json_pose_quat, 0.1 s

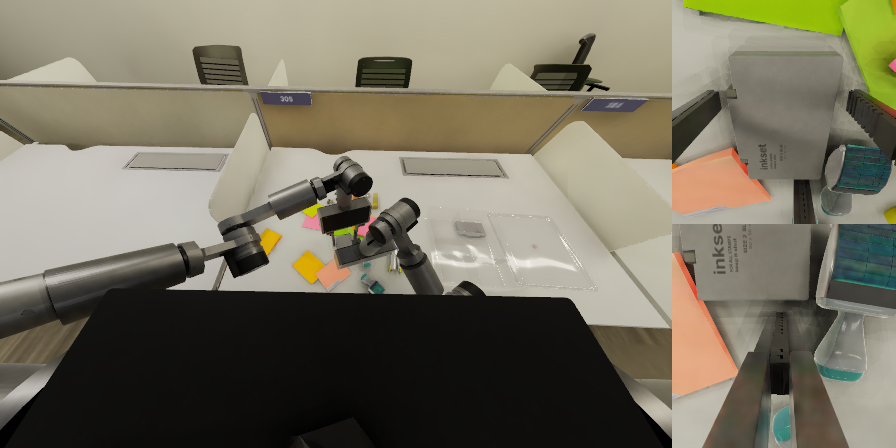R 389 -66 14, 19 6 -98, 30 -95 0, 0. L 467 -25 21, -14 -4 -99, 31 -95 0, 75. Base. Head 0 58. Camera 145 0 637, 54 1 -84, 2 -100 0
{"right": {"position": [0.389, -0.066, 0.014], "rotation": [0.014, -0.983, -0.153, -0.097], "gripper": 0.000}, "left": {"position": [0.467, -0.025, 0.021], "rotation": [0.010, 0.985, 0.156, -0.071], "gripper": 0.075}, "base": [0.000, 0.000, 0.000], "head": [0.000, 1.010]}

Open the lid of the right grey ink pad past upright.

{"right": {"position": [0.390, -0.067, 0.013]}, "left": {"position": [0.467, -0.025, 0.020], "rotation": [0.009, 0.985, 0.156, -0.071], "gripper": 0.074}, "head": [0.000, 1.008]}
